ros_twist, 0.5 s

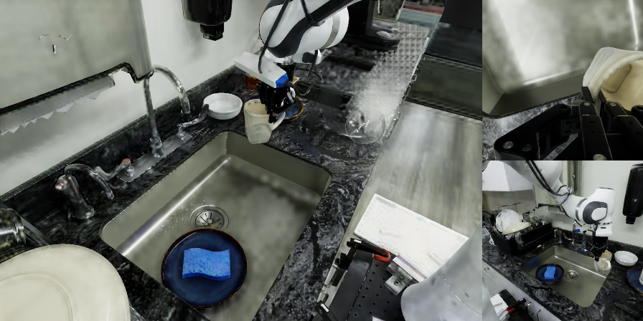R 532 -154 275, 3 0 -100, 97 -23 3, 7. Camera 204 447 693, 43 -62 -65, -79 -61 5

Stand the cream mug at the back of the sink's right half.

twist: {linear: {x: 0.023, y: 0.052, z: -0.132}, angular: {x: 0.00, y: 0.00, z: 0.00}}
gripper: {position: 0.000}
